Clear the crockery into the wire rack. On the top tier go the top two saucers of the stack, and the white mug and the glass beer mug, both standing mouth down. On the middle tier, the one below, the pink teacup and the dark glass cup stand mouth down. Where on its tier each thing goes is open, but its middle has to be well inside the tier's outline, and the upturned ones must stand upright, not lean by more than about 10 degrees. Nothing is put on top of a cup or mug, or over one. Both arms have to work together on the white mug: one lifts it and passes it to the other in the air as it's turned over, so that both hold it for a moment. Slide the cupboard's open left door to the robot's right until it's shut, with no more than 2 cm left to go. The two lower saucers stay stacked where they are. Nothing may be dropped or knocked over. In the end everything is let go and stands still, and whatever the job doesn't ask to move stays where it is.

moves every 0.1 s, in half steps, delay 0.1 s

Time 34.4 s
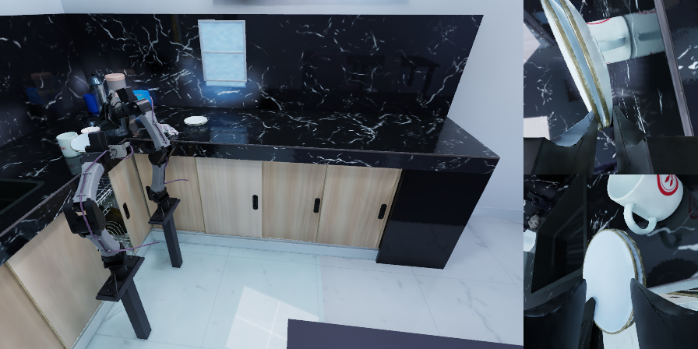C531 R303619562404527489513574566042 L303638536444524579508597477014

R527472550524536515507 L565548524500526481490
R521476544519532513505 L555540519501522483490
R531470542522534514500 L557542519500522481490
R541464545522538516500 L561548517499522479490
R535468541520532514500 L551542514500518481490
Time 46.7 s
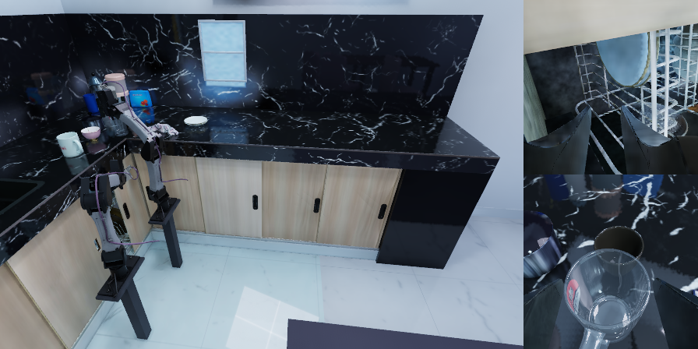C531 R292623629463515592593502537086 L285701553426544550545589488030

R489520512497500492500 L544520462540468482500
R495516510500500494500 L542522462542468481500
R497514510500500494500 L543524464542470481500
R496514508498500494460 L542524467542470481500
R499508504499500496460 L542524467543472483500
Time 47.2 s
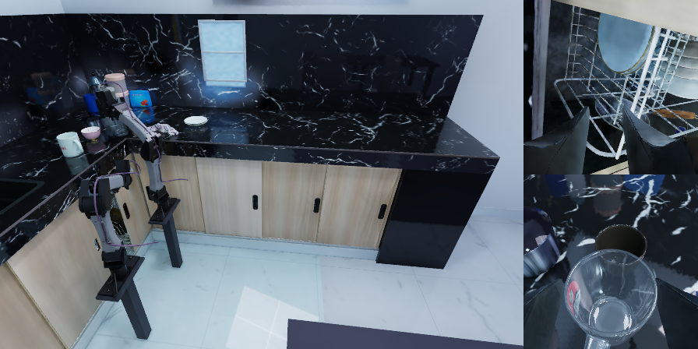C531 R290625631463516592593500537080 L294697548420536548552582525032

R497506503499500498460 L540524468543472483508
R499506503499500498460 L537524466543474483508
R499508503499500498460 L536524469543474483500
R498508501 L536524469545474485500
R498494501 L536524469545476485500
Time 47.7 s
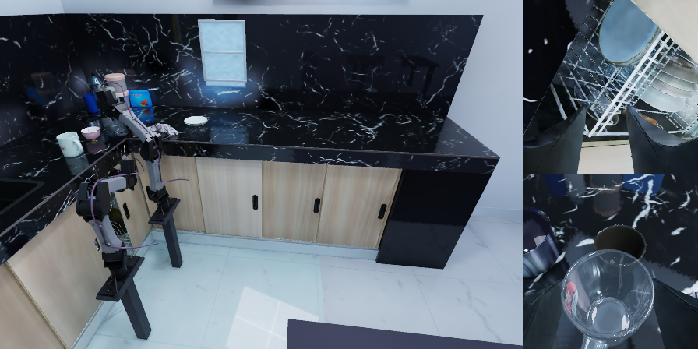C531 R290625631463516592593500537080 L301694545416529546552567553039

R499482498 L534524469545478485500
R501472491504500501490 L530522471542480486500
R506466485510500505490 L525524475536482488500
R513464483513502506490 L522528478530484490500
R516464484511502507490 L513534483518488492500
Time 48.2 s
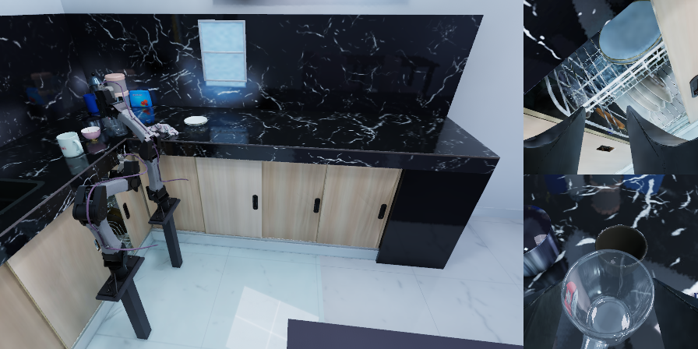C531 R289625631463517591593497538080 L307691541412521543548544576039

R523460482511502509490 L512534485515492493500
R529456480512502511490 L514534485513492494500
R530452477515502512490 L518532483515494495500
R534448476515504514490 L518532483515492495500
R534448476513504514490 L513534483511494494500
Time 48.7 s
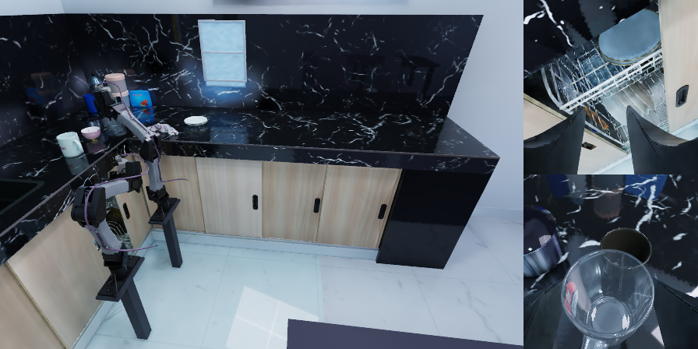C531 R288625630462514592592495539080 L309690540411518541545530584039

R538448481511504515490 L508536487505496496500
R539448485510504516490 L504538488
R539448485508504516490 L506540492493500498500
R539448485508504516490 L506540494493500498500
R539448485508504516490 L506540494493502498500
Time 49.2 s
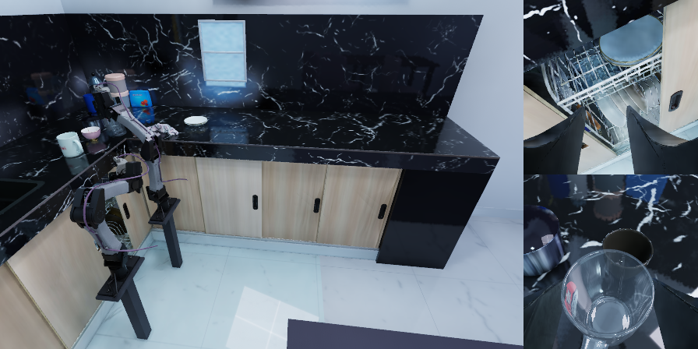C531 R287625629462513592592493539080 L310689539410516540543523587039

R540450486508504516490 L503534495491500499500
R536454488508504516490 L501522497494500500500
R525462494506504513490 L503512501
R509480497503502508490 L503512501
R494496502 L501508502
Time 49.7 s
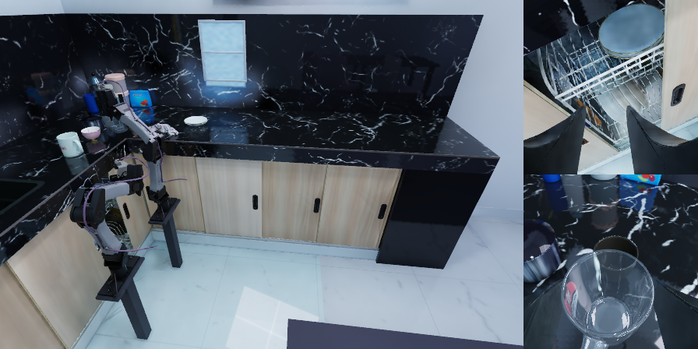C531 R293618627464507593593498536080 L311693538410517540543525587039

R486506503 L498508501
R485506501 L498504501
R485506501
R486506503
R488506502
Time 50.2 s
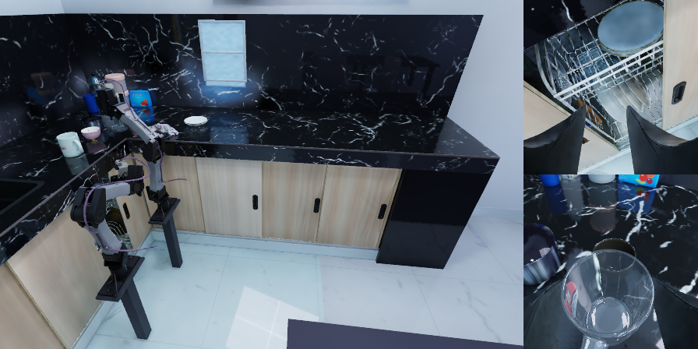C531 R293617626464506593593499536080 L311694538410518540543526586039

R490506501
R494504500
hold
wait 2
R495482491501492515490 L499484511513500495506
R487464481501488529490 L497470522527500493506
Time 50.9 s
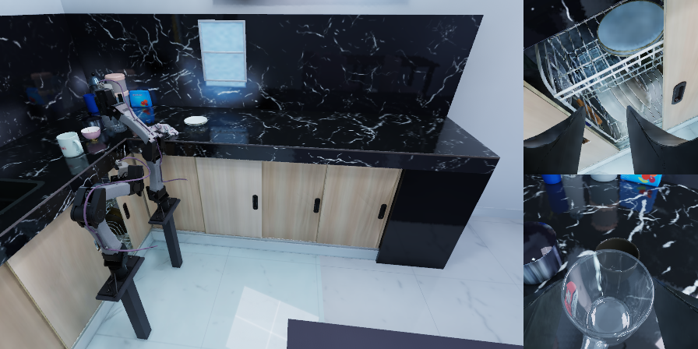C531 R292618627463507593593498537080 L311694538410518540543526586041

R484450472502482542490 L498454532541502490500
R486444465501478546490 L498446539547502488500
R491444461499474547490 L498440537549502488500
R492444456499474547490 L496430539551504487500
R486450454496470546490 L496424539553504488500
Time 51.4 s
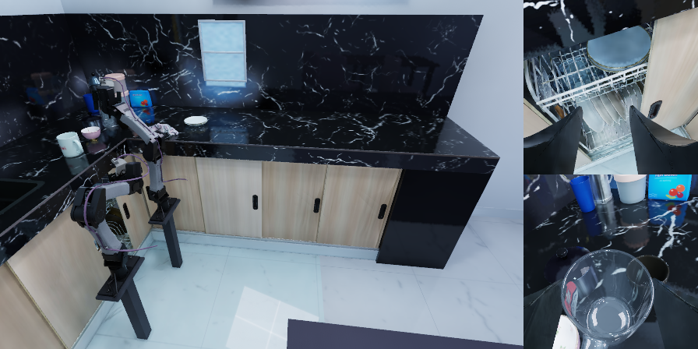C531 R287607622453493588585523548080 L310687543410512542543502590045

R477456451496468544490 L496422539553506488500
R470466449495464540490 L497420535553506488500
R465468446493462541490 L496418533551506489500
R463470441492458539490 L494414532554506490500
R464468438492456539490 L493412530554508490500
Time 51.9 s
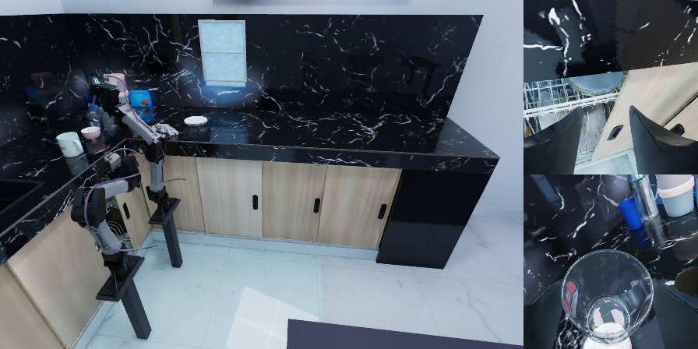C531 R282599615442480579568543560080 L309677547410504544541475588045

R467468433490454539490 L491412524552508491500
R469468428490452539490 L493410522552508493500
R470468426489452537490 L492406520555508494500
R472470423489450535490 L491406516553508495500
R475474420488448534490 L489406510551508495500
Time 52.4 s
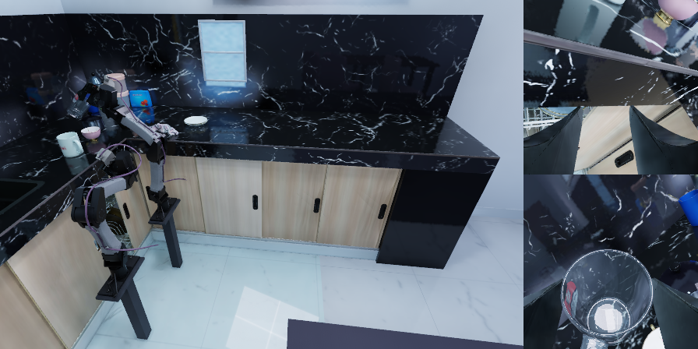C531 R273593604430469564539557572080 L306665550410494543539448575045

R477478419488448532490 L488404508551508495500
R480480416485446530490 L488400502552508497500
R483480413484446529490 L487398498554506498500
R487482412484444527490 L485400494553506501500
R491482412483444525490 L484402491551506502500
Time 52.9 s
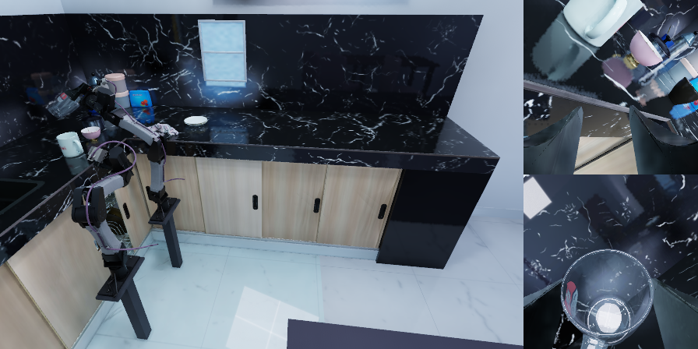C531 R265589590420459544507566575080 L302651549409484538537426556045

R496486413482444523490 L483404489549506502500
R498490412482444521490 L484404484550508504500
R499496411481444519490 L485404480551508506500
R502500413482444517490 L486404477551506506500
R506502413482444515490 L487402473551506508500
